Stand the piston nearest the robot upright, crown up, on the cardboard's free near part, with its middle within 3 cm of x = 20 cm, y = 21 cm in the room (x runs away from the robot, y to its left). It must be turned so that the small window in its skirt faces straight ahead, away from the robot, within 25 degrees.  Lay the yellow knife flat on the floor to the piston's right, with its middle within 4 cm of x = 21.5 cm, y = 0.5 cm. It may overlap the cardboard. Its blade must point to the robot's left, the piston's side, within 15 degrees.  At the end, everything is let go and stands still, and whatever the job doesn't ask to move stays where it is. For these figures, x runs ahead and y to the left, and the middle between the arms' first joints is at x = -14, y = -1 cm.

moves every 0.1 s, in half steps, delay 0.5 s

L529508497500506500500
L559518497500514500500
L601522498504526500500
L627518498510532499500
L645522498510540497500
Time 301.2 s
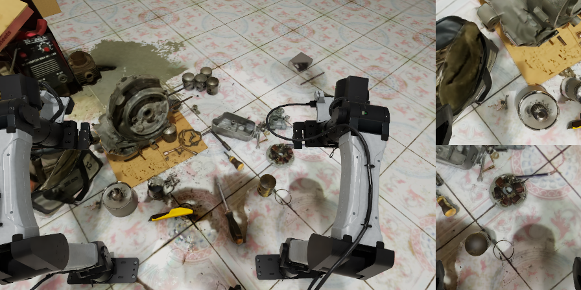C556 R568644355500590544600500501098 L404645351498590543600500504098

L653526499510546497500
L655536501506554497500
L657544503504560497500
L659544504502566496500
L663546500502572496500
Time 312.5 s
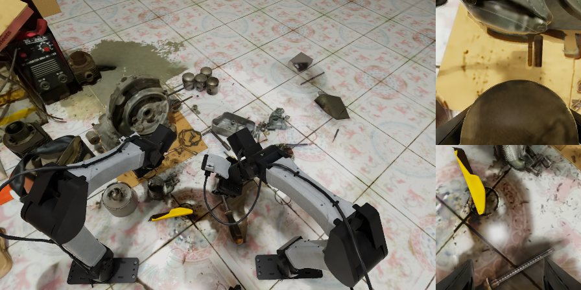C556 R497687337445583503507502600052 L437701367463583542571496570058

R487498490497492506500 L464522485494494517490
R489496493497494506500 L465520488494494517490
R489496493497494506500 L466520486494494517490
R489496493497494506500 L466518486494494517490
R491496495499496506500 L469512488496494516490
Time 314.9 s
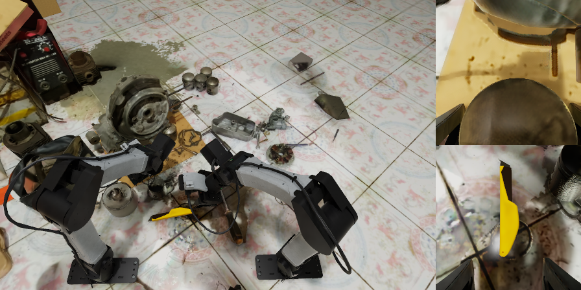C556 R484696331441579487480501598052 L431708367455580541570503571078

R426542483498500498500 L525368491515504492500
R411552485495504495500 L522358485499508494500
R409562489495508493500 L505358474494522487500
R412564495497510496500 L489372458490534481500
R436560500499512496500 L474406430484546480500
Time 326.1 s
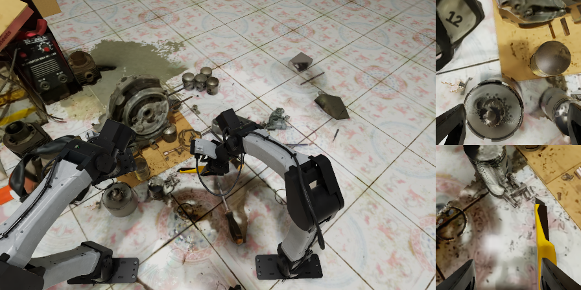C556 R490689357440580498498501600049 L425672346478588542591502542078

done
